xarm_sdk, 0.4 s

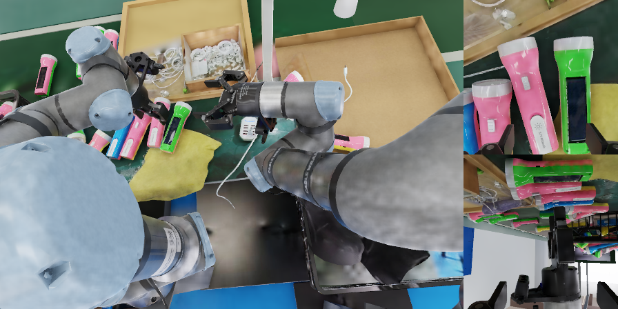R 419 245 211, 1 97 -26, -100 1 0, 88. L 399 412 96, 6 -1 -100, -9 -100 0, 73. Camera 77 -1 776, 35 21 -91, 26 -96 -12
right.set_servo_cartesian([418.5, 244.8, 211.4, -179.8, 74.9, -90.5])
right.set_gripper_position(850)
left.set_servo_cartesian([399.3, 412.2, 95.9, 179.9, -3.6, -4.9])
left.set_gripper_position(711)

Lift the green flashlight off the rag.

right.set_servo_cartesian([418.5, 244.6, 211.7, -180.0, 74.8, -90.7])
right.set_gripper_position(849)
left.set_servo_cartesian([424.9, 369.0, 97.2, 179.9, -3.6, -1.8])
left.set_gripper_position(718)
